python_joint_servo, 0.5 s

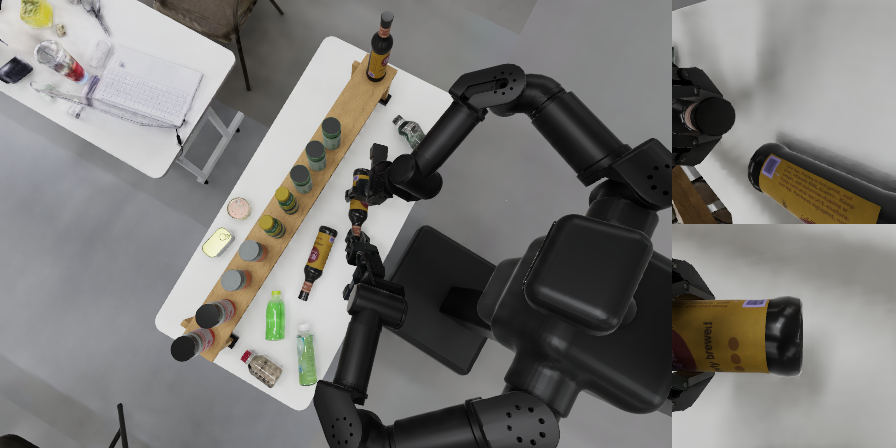R joints -83 -27 116 -102 155 -43 -28, 448 -62 67, 18 17 -97, -90 -37 -24, 63. L joints -61 49 -97 -119 -129 -38 -15, 398 45 94, 45 -50 -74, 89 34 30, 30. Camera 397 176 1124, 7 -12 -99, -86 -51 0
right.servo_j([-1.440, -0.472, 2.028, -1.774, 2.697, -0.759, -0.493])
right.gripper.move(0.063)
left.servo_j([-1.069, 0.850, -1.690, -2.082, -2.249, -0.667, -0.254])
left.gripper.move(0.030)

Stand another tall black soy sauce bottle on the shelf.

right.servo_j([-1.434, -0.807, 1.884, -1.972, 2.559, -0.604, -0.349])
right.gripper.move(0.038)
left.servo_j([-1.375, 0.611, -1.569, -2.143, -2.061, -1.223, -0.139])
left.gripper.move(0.008)
